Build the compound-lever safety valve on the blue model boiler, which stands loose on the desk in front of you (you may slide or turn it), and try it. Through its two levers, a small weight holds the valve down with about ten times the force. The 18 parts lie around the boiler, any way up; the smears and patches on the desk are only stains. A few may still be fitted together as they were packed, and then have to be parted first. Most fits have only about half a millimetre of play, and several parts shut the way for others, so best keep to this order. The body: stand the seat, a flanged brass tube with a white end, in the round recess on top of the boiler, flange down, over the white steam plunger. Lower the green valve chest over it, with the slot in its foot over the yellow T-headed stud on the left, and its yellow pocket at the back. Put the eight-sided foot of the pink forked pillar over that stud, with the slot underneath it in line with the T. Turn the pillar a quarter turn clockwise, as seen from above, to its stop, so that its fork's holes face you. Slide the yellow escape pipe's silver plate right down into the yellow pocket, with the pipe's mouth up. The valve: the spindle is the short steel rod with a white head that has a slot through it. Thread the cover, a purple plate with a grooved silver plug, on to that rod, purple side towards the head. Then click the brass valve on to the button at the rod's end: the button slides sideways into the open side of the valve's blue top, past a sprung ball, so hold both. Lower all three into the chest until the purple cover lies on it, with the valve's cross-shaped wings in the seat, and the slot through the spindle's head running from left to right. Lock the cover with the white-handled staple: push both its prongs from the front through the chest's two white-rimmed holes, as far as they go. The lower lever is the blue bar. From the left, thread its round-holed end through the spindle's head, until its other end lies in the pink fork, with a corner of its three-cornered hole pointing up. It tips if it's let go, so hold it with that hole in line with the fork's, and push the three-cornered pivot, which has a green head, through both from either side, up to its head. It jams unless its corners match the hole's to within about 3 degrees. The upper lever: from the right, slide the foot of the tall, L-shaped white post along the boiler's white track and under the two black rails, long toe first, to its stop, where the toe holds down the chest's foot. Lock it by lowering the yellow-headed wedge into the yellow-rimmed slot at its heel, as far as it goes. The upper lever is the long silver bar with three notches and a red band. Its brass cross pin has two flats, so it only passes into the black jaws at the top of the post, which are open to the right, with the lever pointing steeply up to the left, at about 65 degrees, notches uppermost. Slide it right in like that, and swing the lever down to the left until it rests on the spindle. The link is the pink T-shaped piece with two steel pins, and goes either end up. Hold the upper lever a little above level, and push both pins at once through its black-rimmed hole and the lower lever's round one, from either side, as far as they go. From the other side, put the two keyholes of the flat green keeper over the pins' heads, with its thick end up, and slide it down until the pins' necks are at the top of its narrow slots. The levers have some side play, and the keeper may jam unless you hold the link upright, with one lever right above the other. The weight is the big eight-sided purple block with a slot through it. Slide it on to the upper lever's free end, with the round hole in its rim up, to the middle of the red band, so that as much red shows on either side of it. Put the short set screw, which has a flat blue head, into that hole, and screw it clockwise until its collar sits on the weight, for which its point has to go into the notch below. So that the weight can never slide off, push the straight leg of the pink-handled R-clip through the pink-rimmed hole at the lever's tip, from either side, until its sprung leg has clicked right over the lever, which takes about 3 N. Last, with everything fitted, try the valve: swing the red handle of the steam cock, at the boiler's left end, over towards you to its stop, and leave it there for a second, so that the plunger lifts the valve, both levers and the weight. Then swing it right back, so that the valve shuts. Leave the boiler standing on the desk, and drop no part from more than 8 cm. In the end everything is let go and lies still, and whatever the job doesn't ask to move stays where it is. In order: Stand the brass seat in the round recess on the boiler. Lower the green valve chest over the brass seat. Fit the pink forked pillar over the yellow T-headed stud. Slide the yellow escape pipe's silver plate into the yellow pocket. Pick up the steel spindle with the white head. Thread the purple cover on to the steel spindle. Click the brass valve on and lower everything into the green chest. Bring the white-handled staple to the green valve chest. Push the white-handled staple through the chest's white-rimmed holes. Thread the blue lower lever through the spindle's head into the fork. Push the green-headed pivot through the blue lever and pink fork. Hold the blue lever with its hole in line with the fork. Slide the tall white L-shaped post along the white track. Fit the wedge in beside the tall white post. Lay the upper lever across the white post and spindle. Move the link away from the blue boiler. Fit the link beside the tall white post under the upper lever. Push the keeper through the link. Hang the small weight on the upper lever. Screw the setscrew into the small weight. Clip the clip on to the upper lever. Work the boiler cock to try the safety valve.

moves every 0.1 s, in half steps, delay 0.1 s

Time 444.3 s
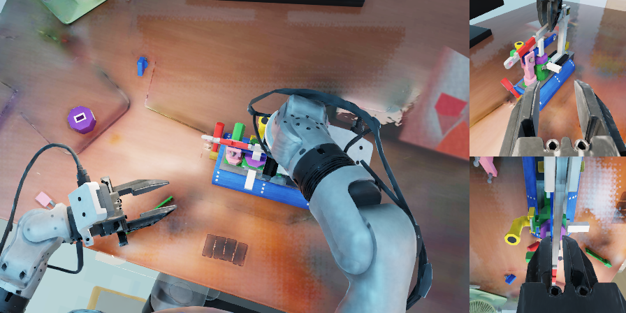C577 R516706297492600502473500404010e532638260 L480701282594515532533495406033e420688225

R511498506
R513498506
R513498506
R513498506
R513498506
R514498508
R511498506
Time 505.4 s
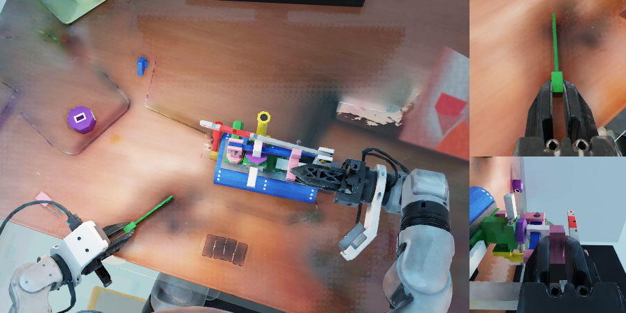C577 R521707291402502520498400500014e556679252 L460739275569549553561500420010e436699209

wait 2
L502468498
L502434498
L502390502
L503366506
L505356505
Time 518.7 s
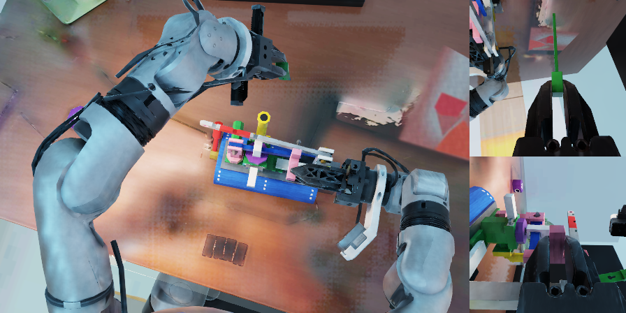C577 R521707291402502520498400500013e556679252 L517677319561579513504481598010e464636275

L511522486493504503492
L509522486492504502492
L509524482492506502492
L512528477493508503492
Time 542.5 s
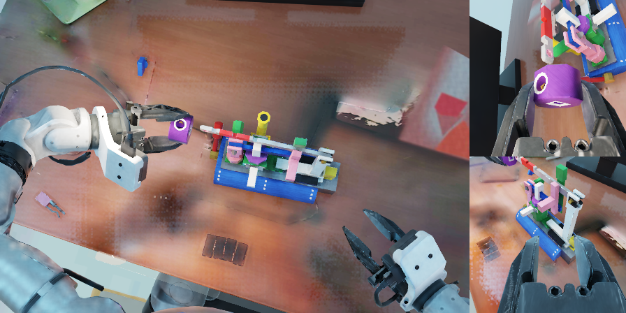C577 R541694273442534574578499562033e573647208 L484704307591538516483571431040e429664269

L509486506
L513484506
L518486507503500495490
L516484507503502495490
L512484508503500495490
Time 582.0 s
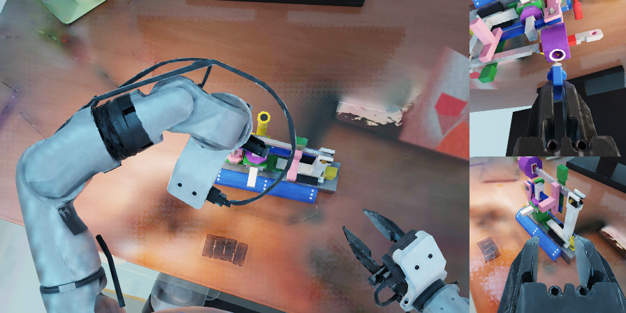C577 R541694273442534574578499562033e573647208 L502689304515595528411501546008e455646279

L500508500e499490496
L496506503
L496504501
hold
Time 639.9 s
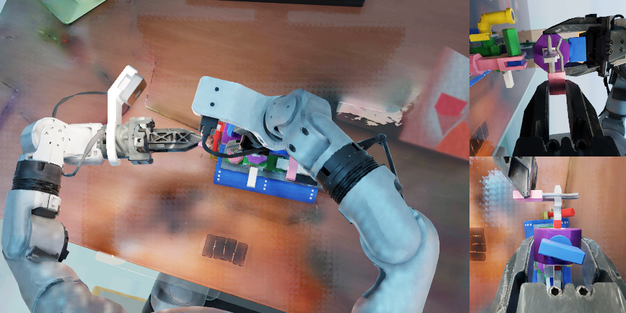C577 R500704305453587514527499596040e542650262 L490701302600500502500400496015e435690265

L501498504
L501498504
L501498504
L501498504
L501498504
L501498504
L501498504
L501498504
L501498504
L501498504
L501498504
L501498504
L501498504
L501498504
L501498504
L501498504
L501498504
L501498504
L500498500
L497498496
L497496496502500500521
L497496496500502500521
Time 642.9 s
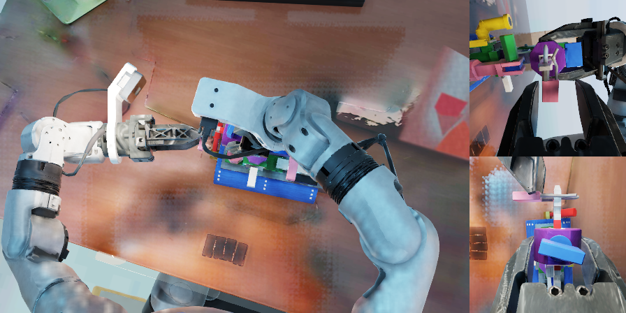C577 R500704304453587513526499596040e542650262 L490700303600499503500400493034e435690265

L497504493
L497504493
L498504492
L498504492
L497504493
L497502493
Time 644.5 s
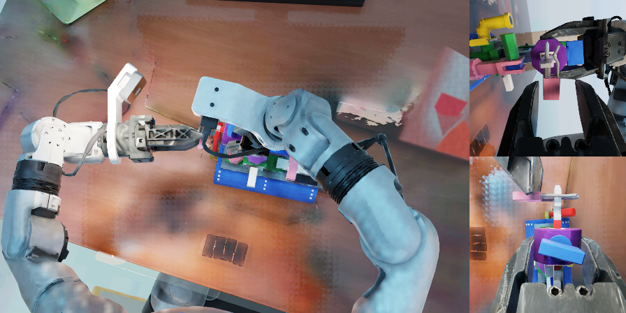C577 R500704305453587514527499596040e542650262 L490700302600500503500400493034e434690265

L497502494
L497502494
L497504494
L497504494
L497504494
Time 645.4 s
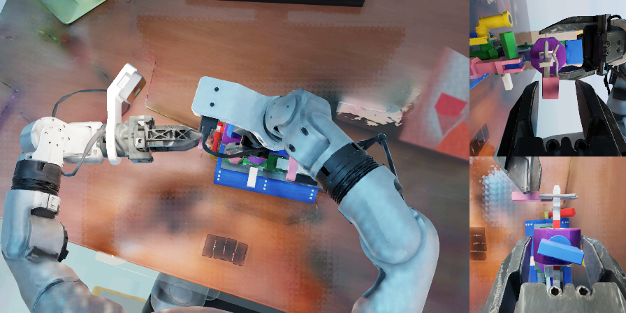C577 R500704305453587514527499596053e542650262 L490700302600500503500400493034e434690265

hold
hold
hold
hold
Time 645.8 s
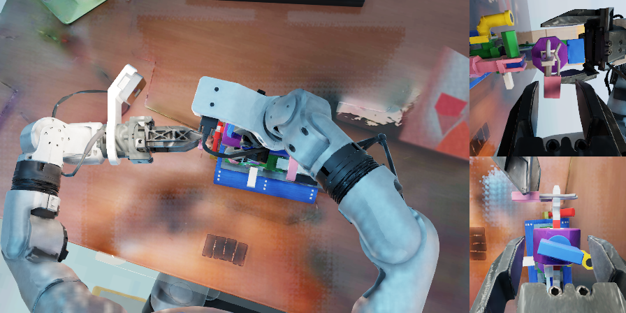C577 R500704305453587514527499596060e542650262 L490701302600500503500400494034e434690265

hold
hold
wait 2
R511480496 L475502499
R521458494 L451502497
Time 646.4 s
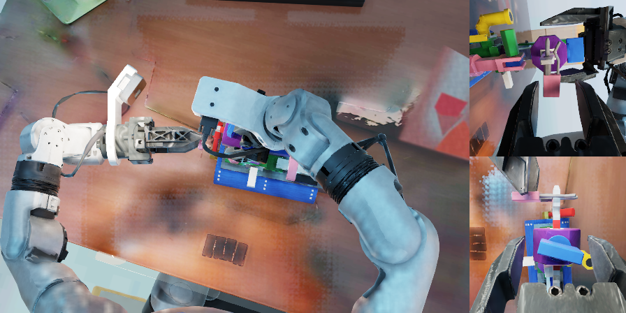C577 R500704305453587514527499596060e542650262 L490701302600500502500400494034e434690265

R541432472506510511500 L454530507518500509500
R556420454510518522500 L474554515536500517500
R571426427517526533500 L499574527558500525500
R566436412522528541500 L512582532567500530500
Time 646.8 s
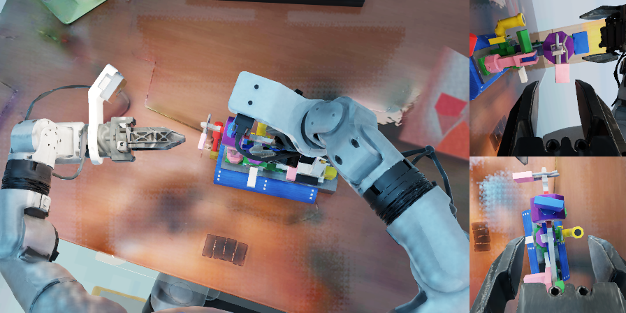C577 R509693303450584523536496593060e553644256 L483703303600502503503401485034e432688265

R570464399527530546500e610530334 L519586537574500533500
R574484400532534549500e573534312 L519586537576498532500
R569514403534532546500 L515576536569498529500
R561524415537530546500 L512570530560498527500
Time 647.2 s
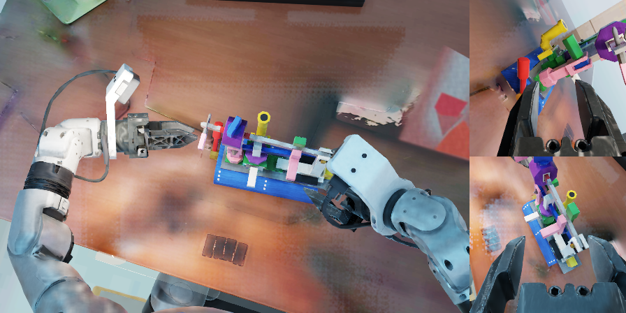C577 R530687286441561552564497577060e573647224 L486719309598518509520420443034e437692265

R548540432534522540500 L505544517536500519500
R542542443529518535500 L502522508518502511500
R522524467520510520500 L500510500505502505500
R509510482510504508500 L502508498
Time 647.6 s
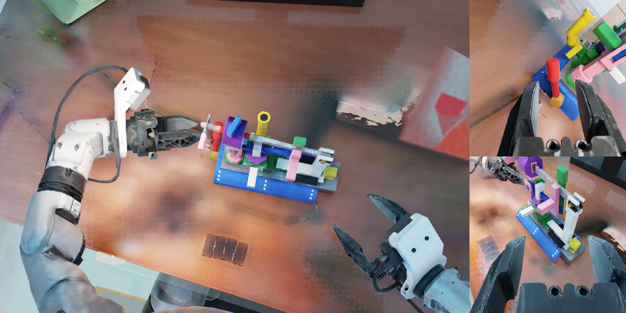C577 R541694275440537571577500564060e573648209 L487725312596524515528436429034e439695265

R496502491 L506504497
R496506491 L506504497
R496506491 L506504497
R496508491 L506504497
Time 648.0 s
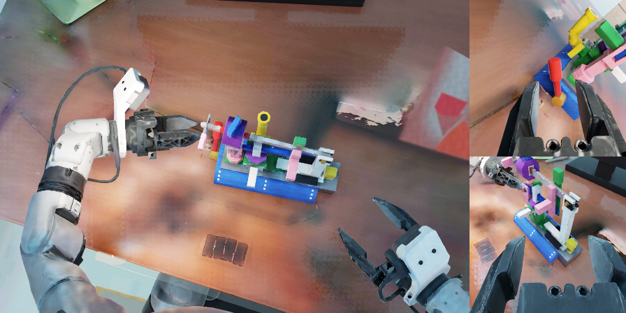C577 R541694274441533574578498563060e573648209 L487726312596525515528436428034e439695265

R496508491 L506504497
R496508491 L506504497
R497508493 L504502497
R497508493
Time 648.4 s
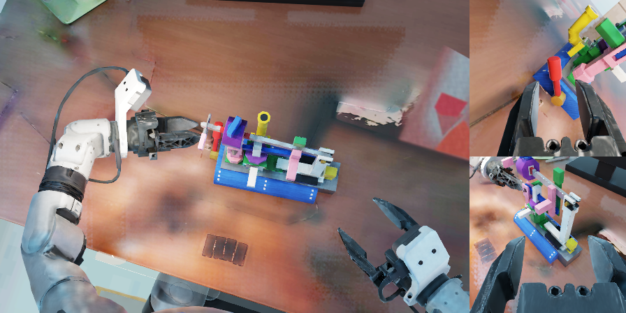C577 R541694274441533574577498563060e573648209 L487726312596525515528436428034e439695265

R497506493
R497506493
R497506493
R497504494
R497504494
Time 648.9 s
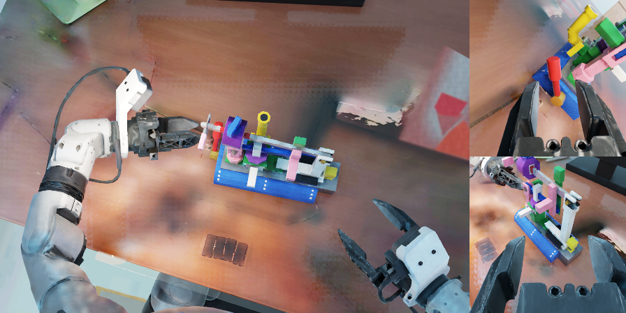C577 R541694274441533573577499563060e573648209 L488726312596525514527436428034e440695265

R497504494
R497504496
R499504496
R497502496
R497502496
R497502496
R499502496
R499502496
R499504496
R500504498
L506502501
L513504502
L517504503
L515504503
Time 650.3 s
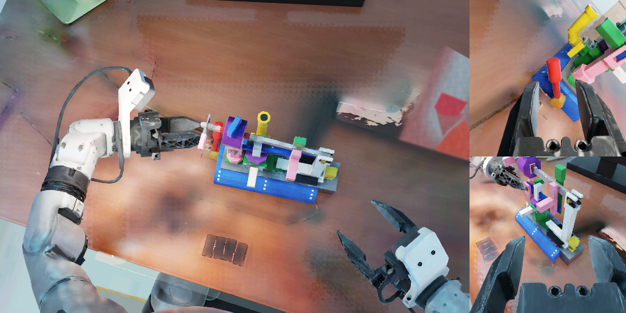C577 R541695274440533573577500563060e573648209 L489726312596525514527436428034e440695265

L513504504
L511506502
L511506502
L511504502
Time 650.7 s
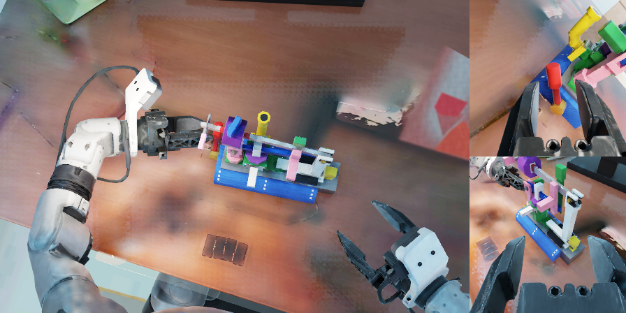C577 R541695273440533573577500563060e573648209 L491727312596525514527436428034e442696266

L511504502
L511504502
L511504502
L511504502
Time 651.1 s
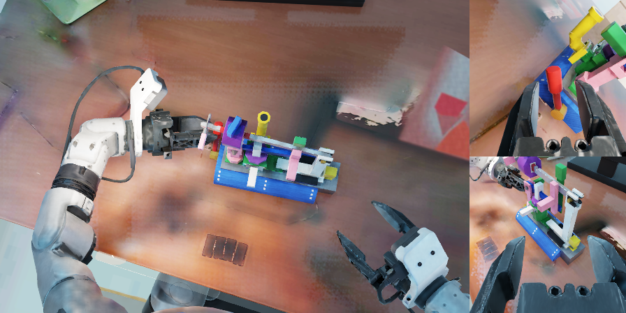C577 R541695273440533573577500563060e573649209 L493727313596525514527436428035e443696266

L511504502
L511504502
L513504502
L513504502
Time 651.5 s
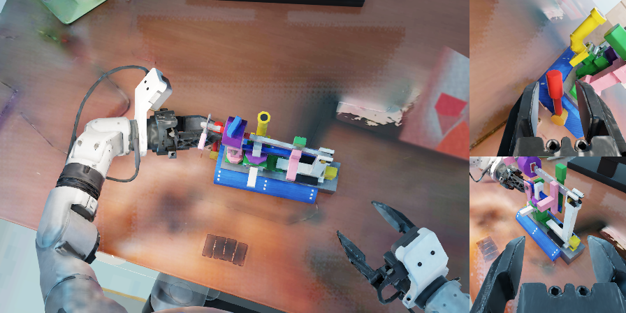C577 R541695273440533573577500563060e573649209 L495728313596525514527436428035e444696267

L508504500
L504502499498500500495
L502502500498500500495
L502500500498500500495
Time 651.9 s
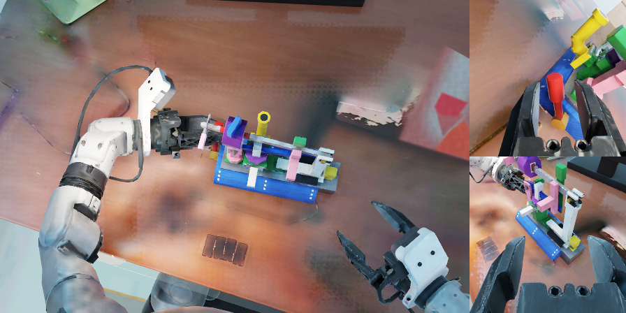C577 R541695273440533573577500563060e573649209 L496728313596526514528436428032e445696267

L502500500500500500495
L502500500500500500495
L502500500500500500495
L502500500500500500495
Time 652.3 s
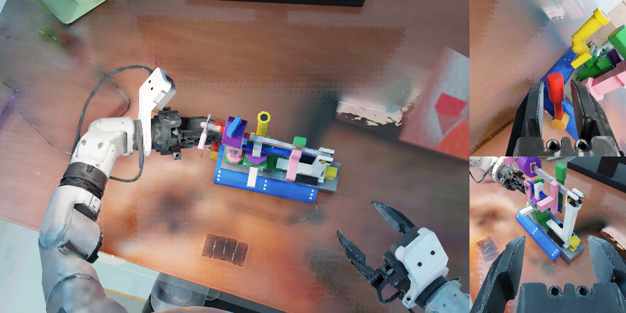C577 R541695273440533573577500563060e573649209 L496728313595526514528436428025e445696267

L502498500500500500495
L502500498500500498495
L500500498500500498495
L500500498500500498495
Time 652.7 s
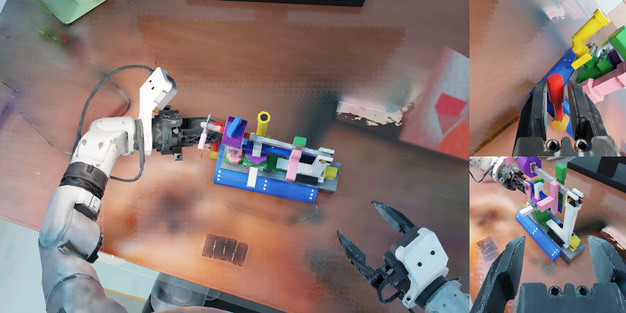C577 R541695273440533573577500563060e573649209 L496728313595526514528437428018e445696267

L500500498498502498495
L502500498498502498495
L500500498498500498495
L502500498500500500495
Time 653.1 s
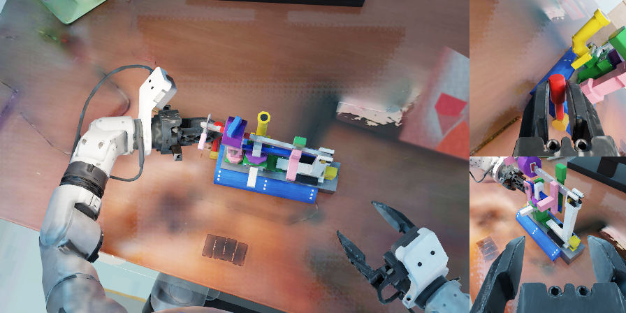C577 R541695273440533573577500563060e573649209 L496728313595526514528436428016e445696267

L502500498500500498508
hold
hold
hold
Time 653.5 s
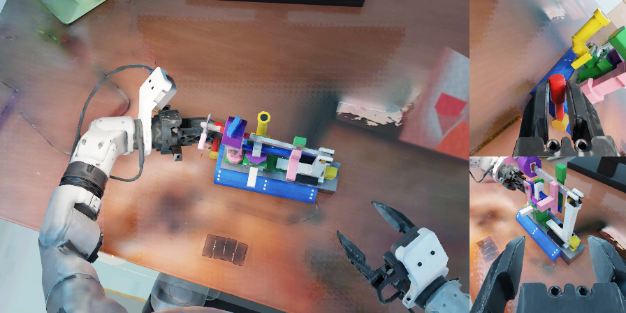C577 R541695273440533573577500563060e573649209 L496728313595526514528437428016e444696267

L500494492513504502500
L499490486527508503500
L499488482540512506500
L498486480544512508500
L500484480544514508500
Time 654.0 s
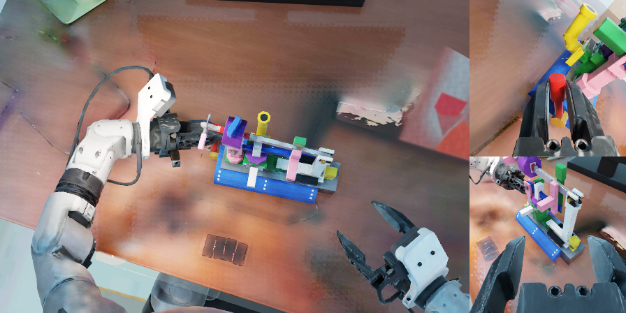C577 R541695273440533573577500563060e573649209 L496727312596525515527446420016e442697265

L500486478544514508500
L500490478544514506500
L500488478546514505500
L500492478546514505500
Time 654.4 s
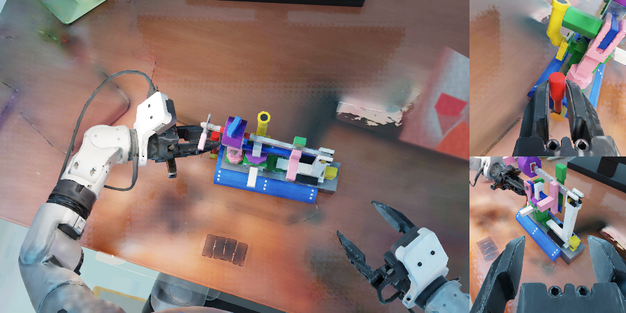C577 R541695273440533573577500563060e573649209 L495725308595526515522474406016e438698261

L499492476546514505500
L497494476546514505500
L499496474546516507500
L499498474546516507500
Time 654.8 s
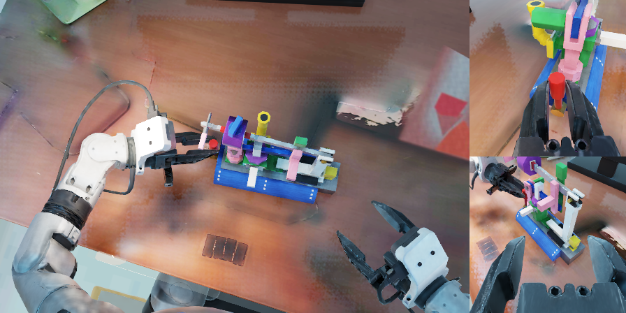C577 R541695273440533573577500563060e573649209 L494725305595526516516500401016e436698258

L499500474546514507500
L499502476546514505500
L499504476542514506500
L500504482529512504500
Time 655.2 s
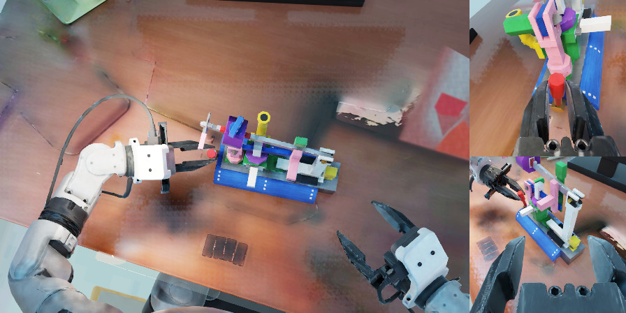C577 R541695273440533573577500563060e573649209 L493725302595526516509527404016e435699256

L500506482527510503500
L499506482527510503500
L499508482529510504500
L500508482527510505500
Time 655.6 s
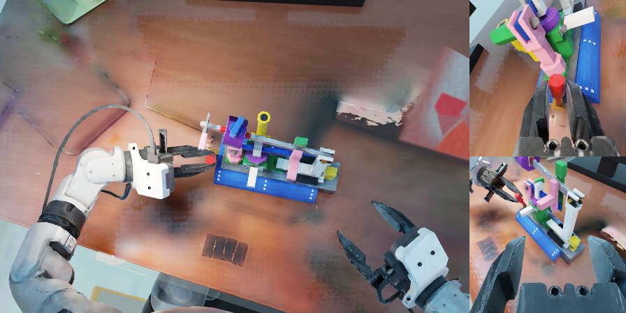C577 R541695273440533573577500563060e573649209 L493725300595526516503543410016e435700255

L501510484525510503500
L501510484525510503500
L499510486519508502500
L499510486519508504500
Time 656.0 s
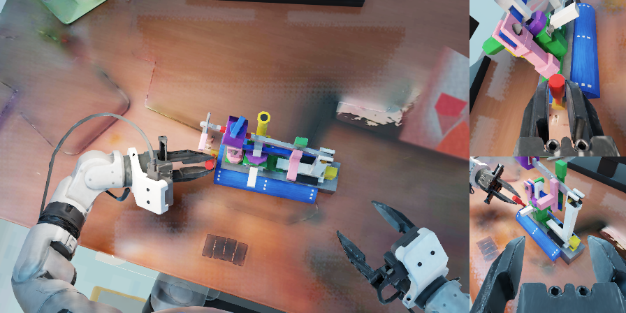C577 R541695273440533573577500563060e573649209 L493726298596525516499557418015e436700255

L499512486521508504500
L501512485525508505500
L500512488519508504500
L500512488519508504500
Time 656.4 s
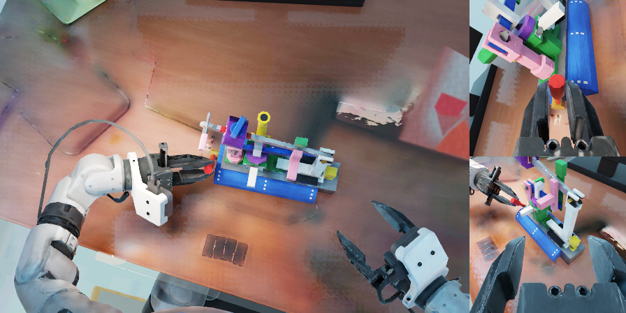C577 R541695273440533573577500563060e573649209 L493727297596525516494568427015e436701255

L499514486521508504500
L499516486524508506500
L500512488515506505500
L498510492507504505500
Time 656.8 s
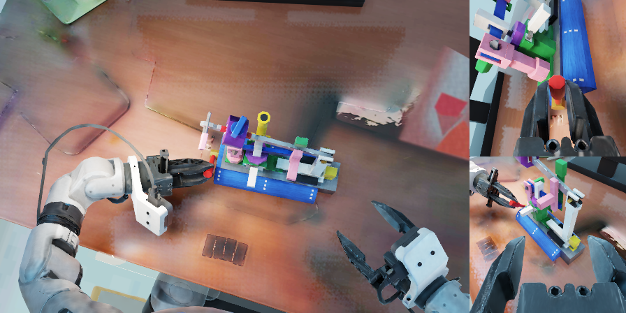C577 R541695273440533573577500563060e573649209 L493728296596524516491576436015e437701255

L499506494
L499508494
L499506494
L499506494
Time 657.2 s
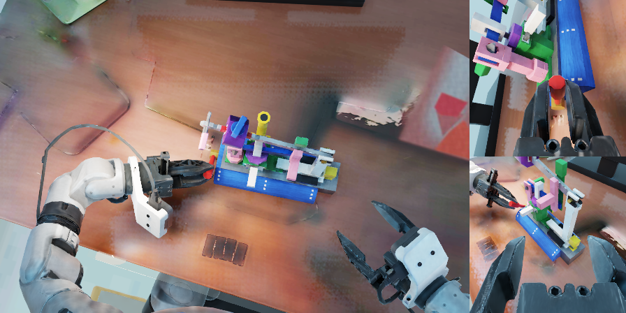C577 R541695273440533573577500563060e573649209 L493729296596525515489578439015e437701255

L499506494
L499506494
L499506494
L499506494
L499506494
L499506494
L499506494
L499506494
L499506496
L499506496
L499506496
L499506494
L499506496
L499504496
L499504496
L499504496
L499506496
L499506496
L499504496
L499504496
L499504496
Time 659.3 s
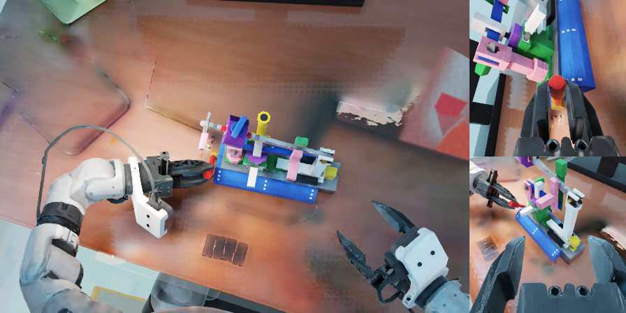C577 R541695273440533573577500563060e573649209 L493729296596524516490578439015e437701255

L499506496
L499506496
L499504496
L499504496
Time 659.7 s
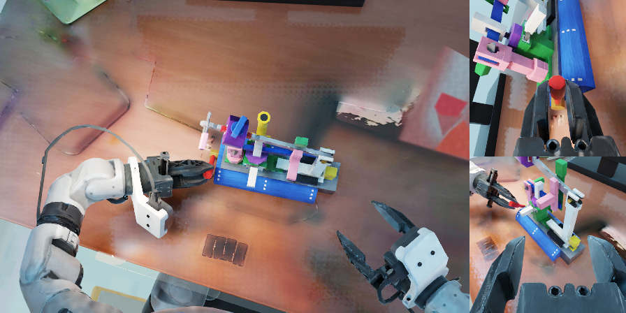C577 R541695273440533573577500563060e573649209 L493729296596524516490578439015e437701255

L499504496
L499506496
L499506496
L499504496
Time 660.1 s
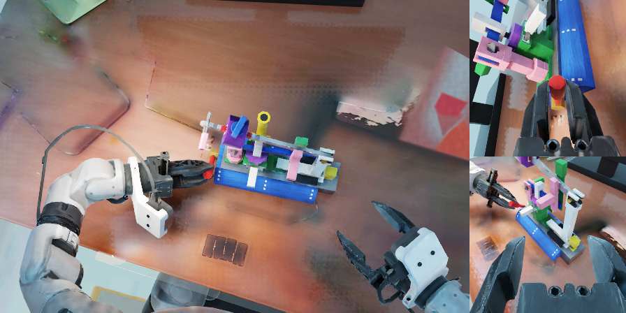C577 R541695273440533573577500563060e573649209 L493729296596524516490578439015e437701255

L499504496
L500500500484498499500
L500498502471494498500
L501494506458492494500
L502488512456490492500
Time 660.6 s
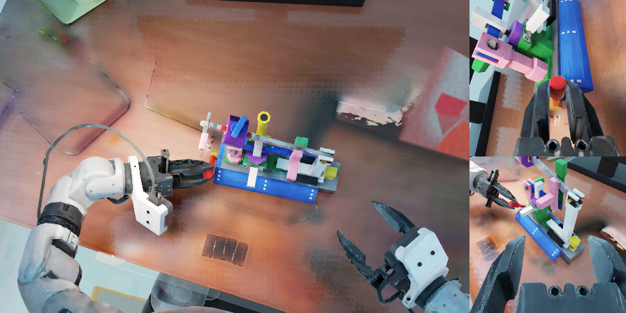C577 R541695273440533573577500563060e573649209 L493729295596525514491572431015e437701255

L503486514456488492500
L503486518456486492500
L504486520456486492500
L504486522456486492500
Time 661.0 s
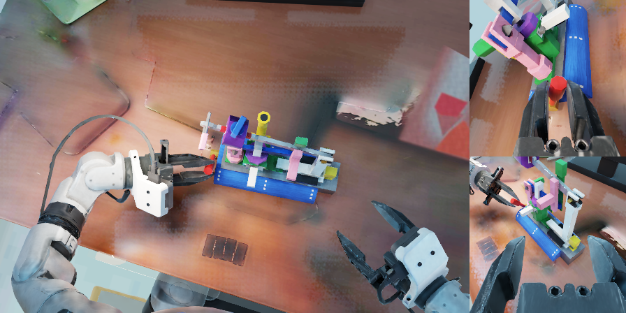C577 R541695273440533573577500563060e573649209 L493727297596526513497552415016e436700255

L505486524456486492500
L505488524456486492500
L505488526456484492500
L505490527456484492500
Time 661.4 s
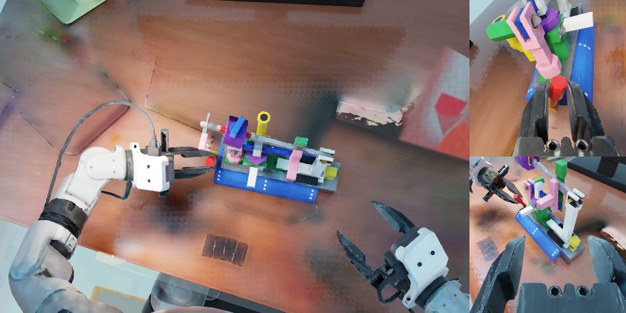C577 R541695273440533573577500563060e573649209 L494726299596526512504531405017e435699256

L505492527456486492500
L505492527456486492500
L503496528456486492500
L505496527456484492500
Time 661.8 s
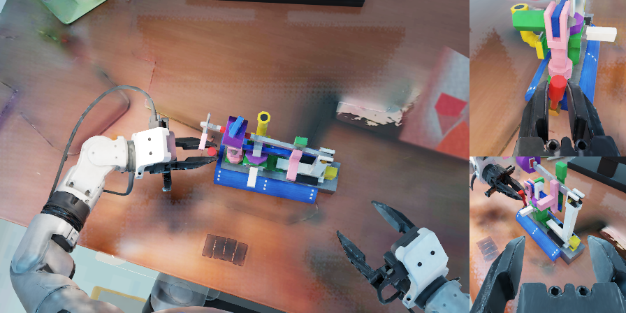C577 R541695273440533573577500563060e573649209 L494725303596526512512502401016e436698258

L503498528456484494500
L503500528458486494500
L504500522471490496500
L502500520475490495500
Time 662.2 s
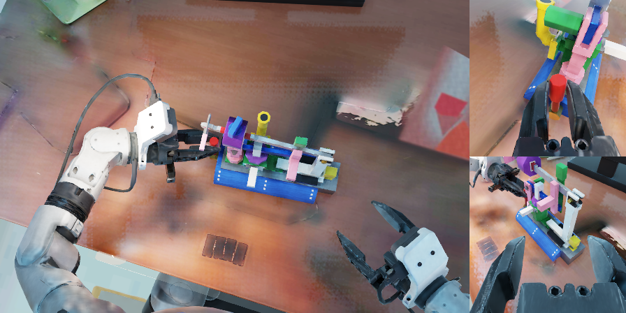C577 R541695273440533573577500563060e573649209 L495725307596526512518477404016e438697261

L502502520475490495500
L502502520473490495500
L502502520473490497500
L501502518475490497500
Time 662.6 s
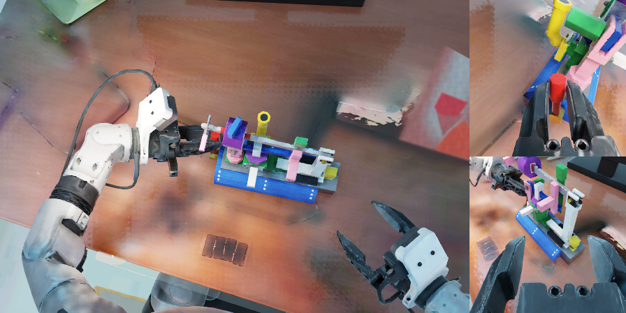C577 R541695273440533573577500563060e573649209 L496726308596525512521464409016e439697263

L501502518477490496500
L501502516481490498500
L501504516479492498500
L501504516479492498500
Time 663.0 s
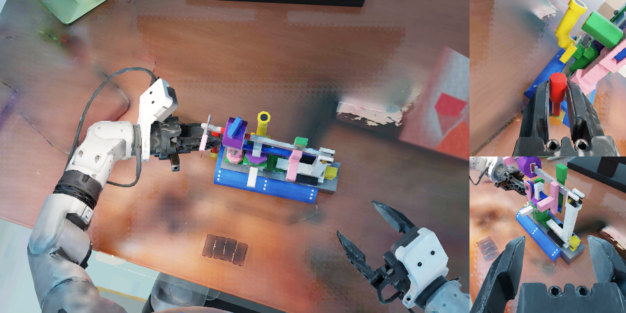C577 R541695273440533573577500563060e573649209 L496727310596525512524450417016e441697265

L501504518479492496500
L501504516479492498500
L499504516479490498500
L499506515479490498500
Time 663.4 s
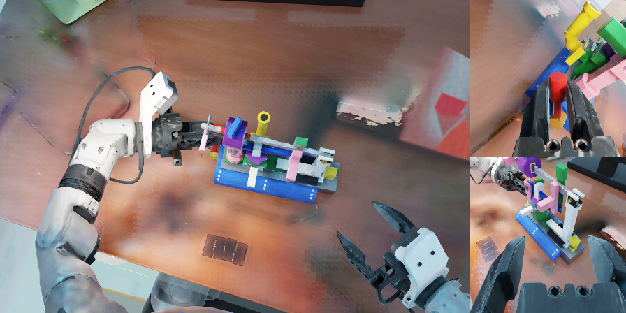C577 R541695273440533573577500563060e573649209 L496728311596525512525441423015e444696266

L501506514479490498500
L499504515481492498500
L498502513490494500500
L498500511
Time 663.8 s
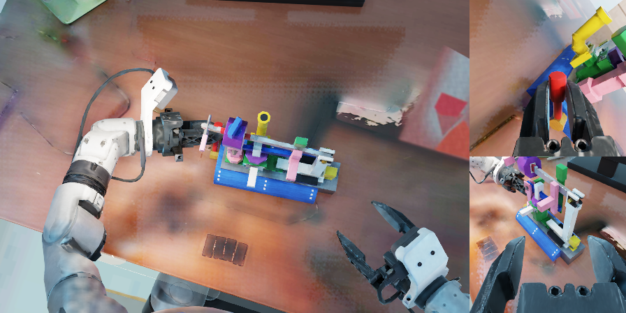C577 R541695273440533573577500563060e573649209 L497729313596525512526431433015e446696268

L500498508
L500498508
L500498510
L500498508
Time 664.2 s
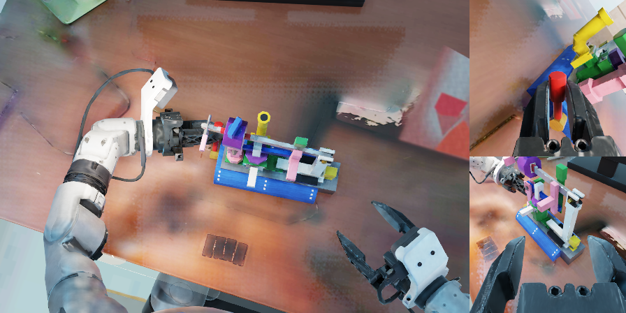C577 R541695273440533573577500563060e573649209 L497729313596525512527430434015e446696268

L498498509
L500498508
L500498508
L500498508
L500498508
L500498508
L500498508
L500498508
L500498508
L500498508
L500498508
L499498506
